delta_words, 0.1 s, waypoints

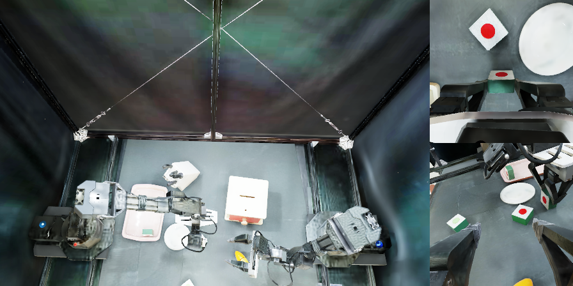R 70 1156 151, -96 22 15, 19 19 96, 59. L -46 1232 273, -2 100 0, -100 -2 1, 36. Camera 1261, 2 90 44, 100 -2 0

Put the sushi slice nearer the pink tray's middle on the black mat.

R right 0 tipaway 0 L down 9 near 2 tipaway 0 open 23
